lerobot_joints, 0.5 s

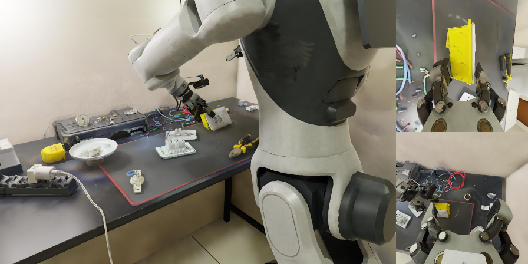R joints -69 -50 84 -134 -55 25 79, 457 -236 253, 79 15 -59, 16 -99 -3, 121. L joints 22 -84 -19 -46 8 -52 -63, 423 -62 48, -30 -62 -73, -91 -4 41, 55. Camera -419 628 420, 74 -56 -38, -61 -80 0
{"right_j1.pos": -69.0, "right_j2.pos": -50.4, "right_j3.pos": 83.7, "right_j4.pos": -134.3, "right_j5.pos": -55.2, "right_j6.pos": 24.7, "right_j7.pos": 79.4, "right_grip.pos": 100, "left_j1.pos": 21.7, "left_j2.pos": -84.1, "left_j3.pos": -18.9, "left_j4.pos": -45.7, "left_j5.pos": 8.0, "left_j6.pos": -51.5, "left_j7.pos": -62.7, "left_grip.pos": 46}

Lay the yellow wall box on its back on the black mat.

{"right_j1.pos": -67.7, "right_j2.pos": -51.1, "right_j3.pos": 84.0, "right_j4.pos": -134.2, "right_j5.pos": -53.6, "right_j6.pos": 25.0, "right_j7.pos": 80.3, "right_grip.pos": 96, "left_j1.pos": 20.8, "left_j2.pos": -82.4, "left_j3.pos": -19.3, "left_j4.pos": -49.3, "left_j5.pos": 5.1, "left_j6.pos": -49.0, "left_j7.pos": -65.7, "left_grip.pos": 24}
